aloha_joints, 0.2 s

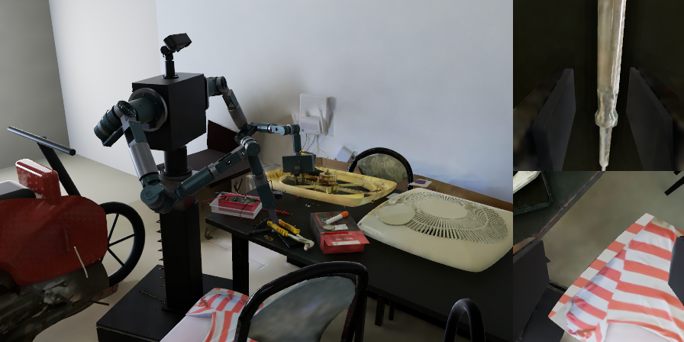R joints -49 63 61 -99 42 102 9, 536 -266 189, 29 14 -95, 43 -90 0, 59. L joints -101 -59 122 -109 -35 88 53, 467 391 44, 15 -15 -98, -99 1 -15, 25. Camera 979 -1680 897, -32 88 -34, 94 34 0
[-1.761, -1.027, 2.131, -1.905, -0.602, 1.531, 0.932, 0.32, -0.860, 1.105, 1.065, -1.734, 0.737, 1.787, 0.152, 0.74]

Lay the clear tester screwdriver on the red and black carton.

[-1.755, -1.032, 2.137, -1.887, -0.590, 1.514, 0.936, 0.32, -0.860, 1.105, 1.065, -1.734, 0.737, 1.787, 0.152, 0.73]
